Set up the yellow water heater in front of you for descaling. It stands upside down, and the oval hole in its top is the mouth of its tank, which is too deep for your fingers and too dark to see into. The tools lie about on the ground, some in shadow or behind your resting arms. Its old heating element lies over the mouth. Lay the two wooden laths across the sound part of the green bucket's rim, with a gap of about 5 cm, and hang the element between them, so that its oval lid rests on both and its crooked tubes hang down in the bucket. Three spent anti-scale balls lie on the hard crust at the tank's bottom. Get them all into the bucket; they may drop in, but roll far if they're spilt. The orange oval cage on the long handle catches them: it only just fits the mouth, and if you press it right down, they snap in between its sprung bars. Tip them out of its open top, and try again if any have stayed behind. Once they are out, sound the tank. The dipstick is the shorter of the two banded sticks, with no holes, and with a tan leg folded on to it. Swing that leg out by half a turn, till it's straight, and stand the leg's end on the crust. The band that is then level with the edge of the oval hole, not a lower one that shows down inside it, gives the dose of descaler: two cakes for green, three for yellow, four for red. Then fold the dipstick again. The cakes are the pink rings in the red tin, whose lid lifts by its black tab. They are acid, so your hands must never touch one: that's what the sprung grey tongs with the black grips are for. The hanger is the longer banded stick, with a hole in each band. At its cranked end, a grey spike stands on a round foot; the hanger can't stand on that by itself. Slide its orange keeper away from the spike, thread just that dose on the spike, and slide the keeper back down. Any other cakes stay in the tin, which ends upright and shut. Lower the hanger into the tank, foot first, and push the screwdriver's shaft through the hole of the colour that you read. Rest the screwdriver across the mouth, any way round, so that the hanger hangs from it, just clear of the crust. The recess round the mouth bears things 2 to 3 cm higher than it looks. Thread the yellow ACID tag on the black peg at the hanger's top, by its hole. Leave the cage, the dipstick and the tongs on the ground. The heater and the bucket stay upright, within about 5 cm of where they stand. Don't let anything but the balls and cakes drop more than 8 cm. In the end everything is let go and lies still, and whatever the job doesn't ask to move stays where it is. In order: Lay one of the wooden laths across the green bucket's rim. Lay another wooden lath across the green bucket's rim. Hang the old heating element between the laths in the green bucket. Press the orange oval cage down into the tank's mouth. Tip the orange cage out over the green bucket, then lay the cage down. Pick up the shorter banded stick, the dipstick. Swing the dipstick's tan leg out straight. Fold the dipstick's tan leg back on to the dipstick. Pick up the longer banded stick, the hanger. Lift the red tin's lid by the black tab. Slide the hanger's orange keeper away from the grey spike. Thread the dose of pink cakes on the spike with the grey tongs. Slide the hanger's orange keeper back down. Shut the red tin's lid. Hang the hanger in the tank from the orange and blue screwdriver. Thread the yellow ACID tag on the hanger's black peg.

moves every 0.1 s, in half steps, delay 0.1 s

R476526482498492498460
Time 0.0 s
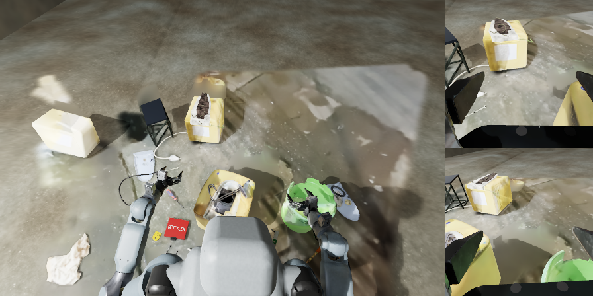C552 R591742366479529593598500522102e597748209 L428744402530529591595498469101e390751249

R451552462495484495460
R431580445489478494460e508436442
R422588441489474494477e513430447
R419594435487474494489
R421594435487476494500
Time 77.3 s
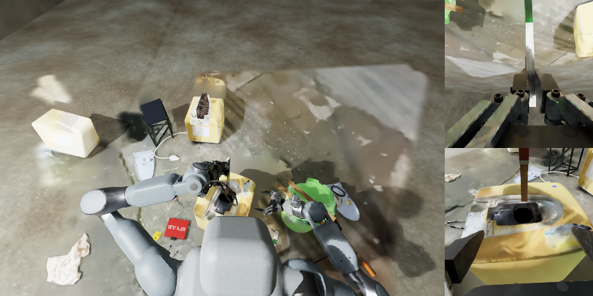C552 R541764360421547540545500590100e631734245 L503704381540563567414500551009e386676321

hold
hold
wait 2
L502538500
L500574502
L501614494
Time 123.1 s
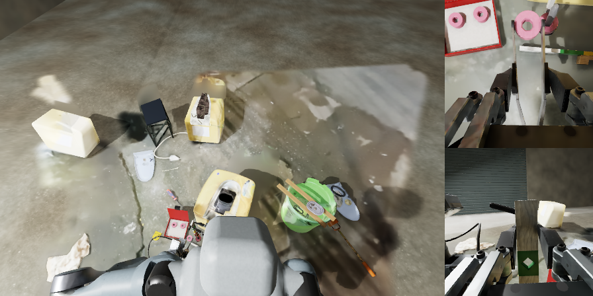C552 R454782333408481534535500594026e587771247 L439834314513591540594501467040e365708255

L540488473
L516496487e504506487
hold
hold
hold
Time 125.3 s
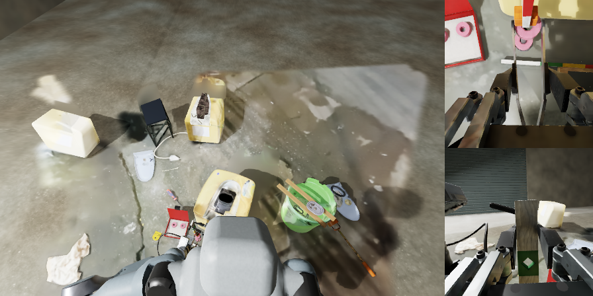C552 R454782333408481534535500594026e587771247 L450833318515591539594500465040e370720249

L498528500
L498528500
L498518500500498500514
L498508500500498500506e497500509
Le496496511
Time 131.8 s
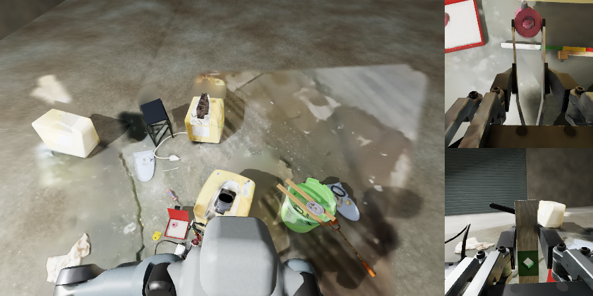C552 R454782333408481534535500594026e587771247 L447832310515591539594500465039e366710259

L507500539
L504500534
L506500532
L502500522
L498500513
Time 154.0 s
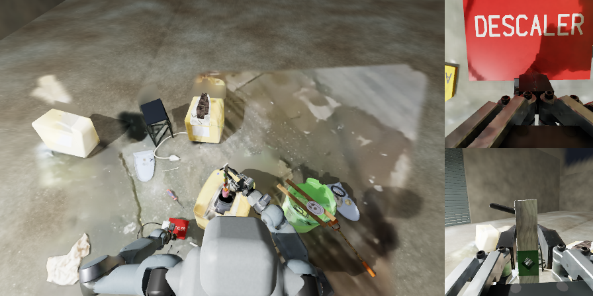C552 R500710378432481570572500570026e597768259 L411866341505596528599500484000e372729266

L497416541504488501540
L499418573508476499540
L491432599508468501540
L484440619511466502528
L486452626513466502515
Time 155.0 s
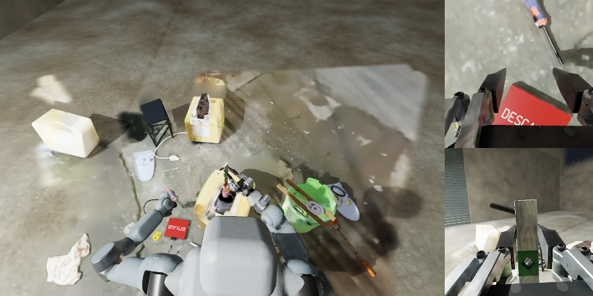C552 R500710378432481570572500570026e597768259 L403839385484592535594503535055e380738281

L476480628508464501500
L472480629511464502500
L474502618509466503500
L474522608509466503500e583508601
L481546562504478501500
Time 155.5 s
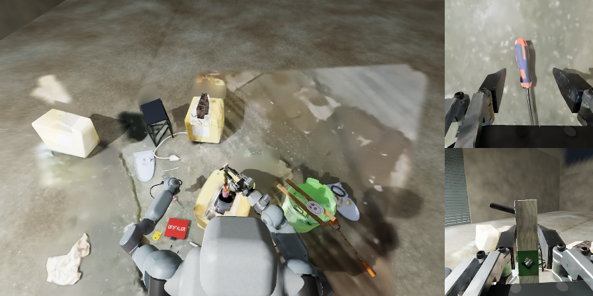C552 R500710378432481570572500570026e597768259 L399837416472589536578500562055e398748302

L486560523500490502500
L486566499
L495560497
L496532499
L496510501
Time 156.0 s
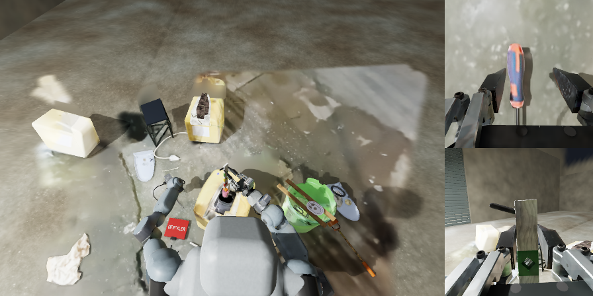C552 R500710378432481570572500570026e597768259 L397851422469588535573499568055e409750312

L499498504
L501496504
L501498504
L501498504
hold
hold
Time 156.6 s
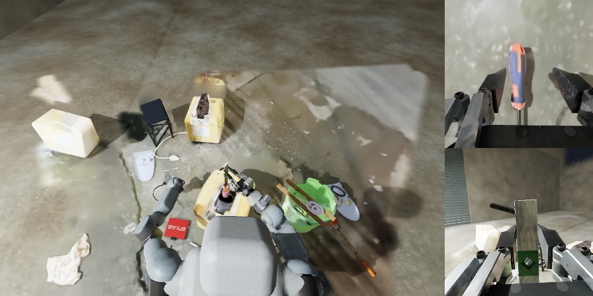C552 R500710378432481570572500570026e597768259 L396851422468588535573500568055e410750312

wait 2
L491528495
L480556489500498500500
L476562482496494501500
L477550486496494501500
L485534497
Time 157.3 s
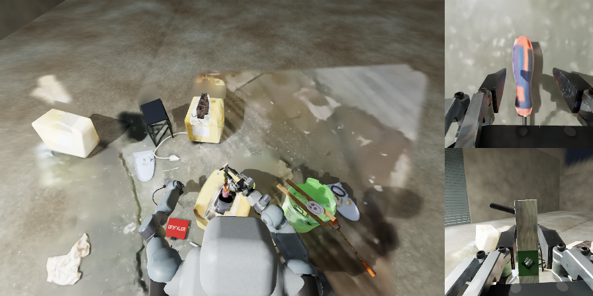C552 R500710378432481570572500570026e597768259 L394861421468589534572499569055e414751315

L487530494
L491530494
L495528497
L495528497
L493528497
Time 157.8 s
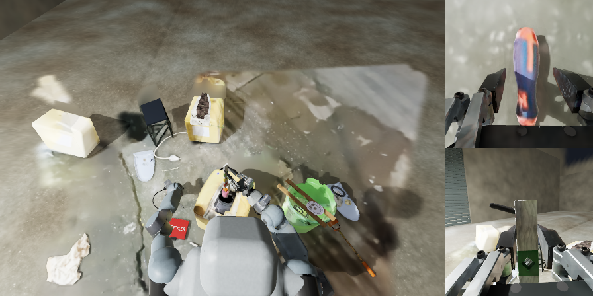C552 R500710378432481570572500570026e597768259 L393868421468589534572499569055e420751319

L491516495500498502460
L489504494500498502460
L493500497500500500460
L499502496498500500470
L500502498500500500470
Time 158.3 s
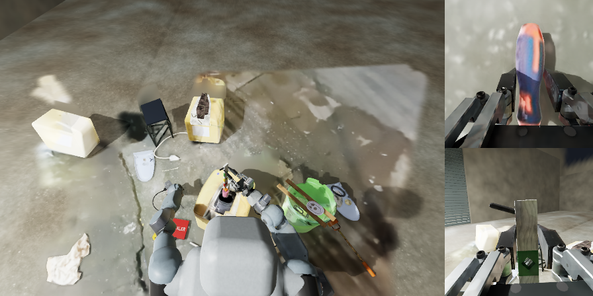C552 R500710378432481570572500570026e597768259 L393871421468588534572499570031e424751321

L499502496500500500470
hold
hold
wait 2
R501512506 L502466498
R502524512498502498490 L504430499
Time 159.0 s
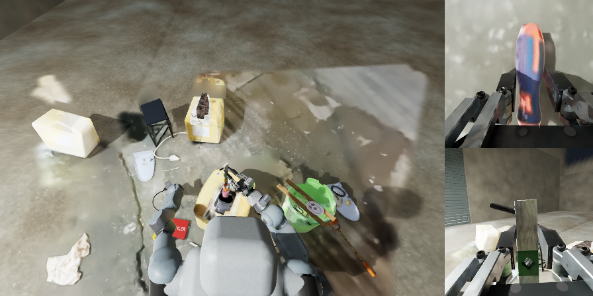C552 R500710378432480570572500570026e597768259 L392870420467588533572500570031e422751320

R502540512 L520398511507504493490
R501542506 L543384515512508486490
R501548504498502500490 L556376508515510483490
R500550502 L562372503517510481490
R498552502498504500490 L569370502517510479490e446492438
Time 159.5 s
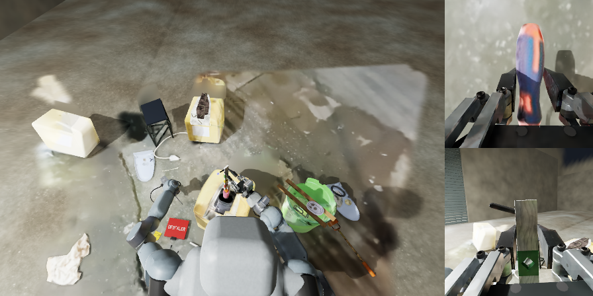C552 R500718380433481572573500568026e597768255 L397845418476589539572490568031e401750304

R498550502498506500490 L565368501517510479490e456490447
R498564502496510501490 L565368501517508479490
R500576502498516500490 L559370498517508481490
R498584500496518501490 L565370499517510479490
R496582499496516501490 L560372495515508481490
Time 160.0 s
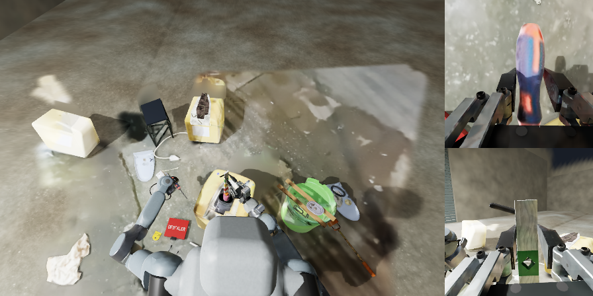C552 R501732380440480578579499561026e593768247 L413814417496586551573468561031e389746292

R498572500496514501490 L562372497515508481490
R501566504496512501490e464508468 L566372496517508481490
R500540502498508500490e474506480 L564374497517506481490
R502518502 L566376494515506481490
L570378494515506483490
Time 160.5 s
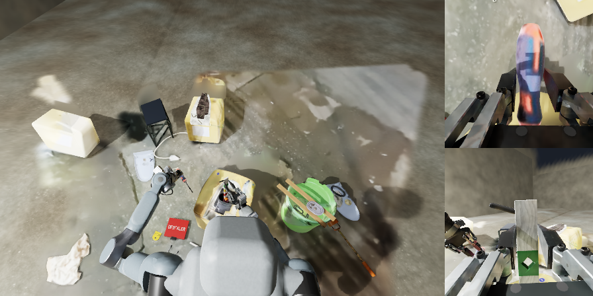C552 R501746381449481584585500552026e586770240 L429783415514578560568448551031e384742287

L572378495515506483490
L577376497517506481490
L577374497519506482490
L587398497517506483490e524520522
L594418502515506483490e534528529
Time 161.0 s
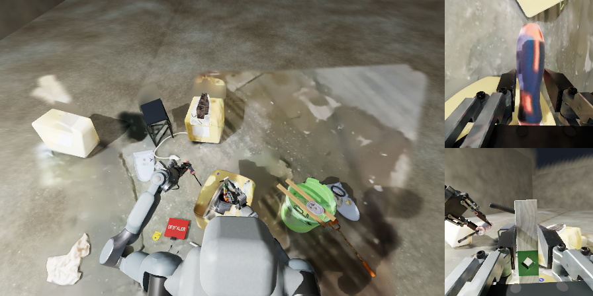C552 R501746381449481584585500552026e586770240 L448755413529567568560432541031e385742289

L582456504510504490490
L564482507505502495490
L560500506
L554502509
L534498506
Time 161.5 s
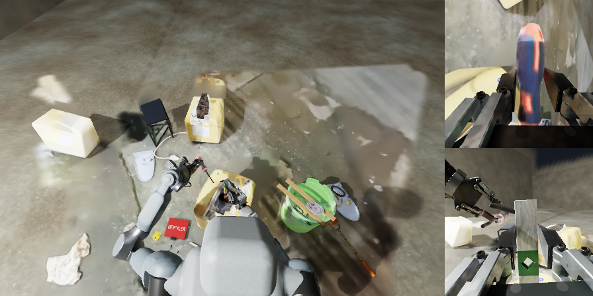C552 R501746381449481584585500552026e586770240 L466749414535561571556426536031e392747296

L511496504
L499494504
L498494502
L498494502
L500494502
L500494502
hold
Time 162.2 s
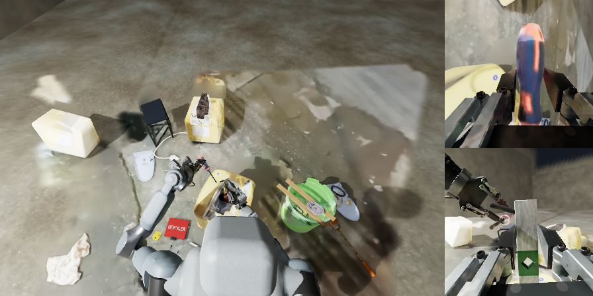C552 R501746381449481584585500552026e586770240 L469749414535561571556425536031e395748298

hold
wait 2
L509534505
L516568509502498502490
L523598504
L525602502
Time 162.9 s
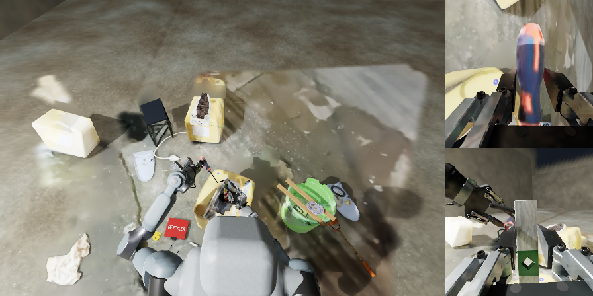C552 R501746381449481584585500552026e586770240 L471755416534559573556425534031e396750296

L523600504498498500490
L521600506
L523586502
L514570501498498500490
L512550500e520520488
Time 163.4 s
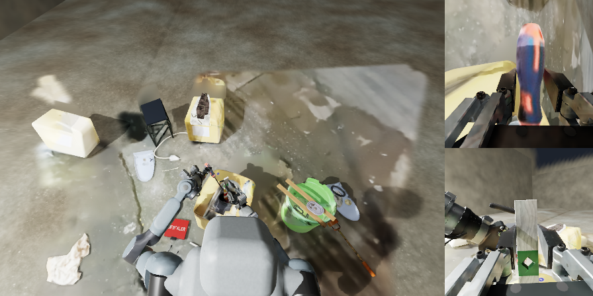C552 R501746381449481584585500552026e586770240 L476776419533559574556425535031e401756292

L513544496
L511538496
L509536496
L507526495
L503514495
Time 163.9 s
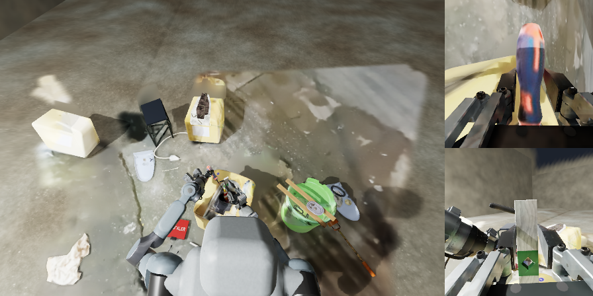C552 R501746381449481584585500552026e586770240 L479785419533559574556425535031e404759290

L500506498
L500504498
L500504498
L500504498
hold
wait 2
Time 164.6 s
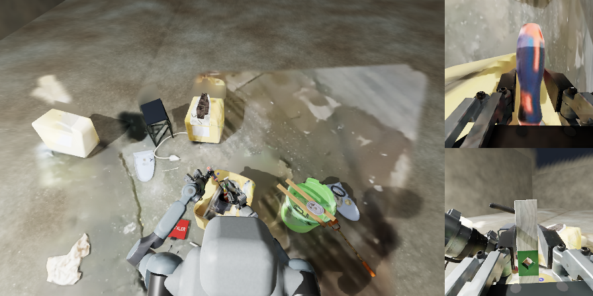C552 R501746381449481584585500552026e586770240 L479786418533559574556425535031e404760289

hold
L507500493
L512500486
L517500481
L517500479
L521500468
L527498459
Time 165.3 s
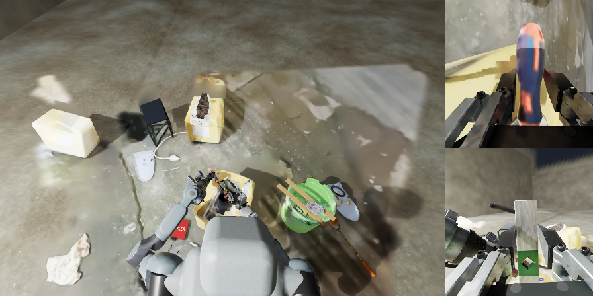C552 R501746381449481584585500552026e586770240 L481786414532559574556425536031e404761287

L536498451
L537498447
L532500454
L528500461
L515498479
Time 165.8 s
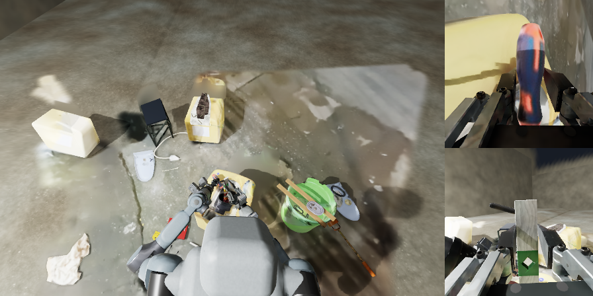C552 R501746381449481584585500552026e586770240 L489786403532559574556425536031e405762282

L509498492
L502498500
hold
R500508500 L500502500505500503490
R500518500 L500504500509500506490
R498526500 L503512495510500508490
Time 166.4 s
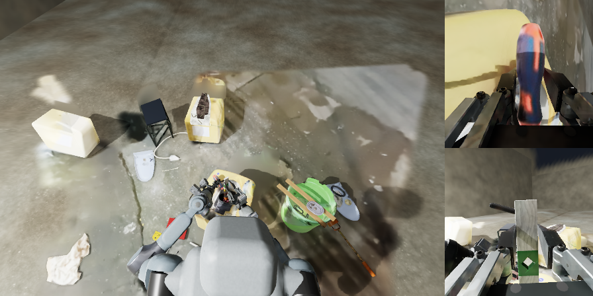C552 R501747381449481584585500552026e586770240 L489786402531558575557425534031e405763281

R498528498 L503514495512500508490
R498524498 L503512495509502506490
R498522498 L501514494507502507490
R495516497 L500508498507500505490
R496512499 L501508496
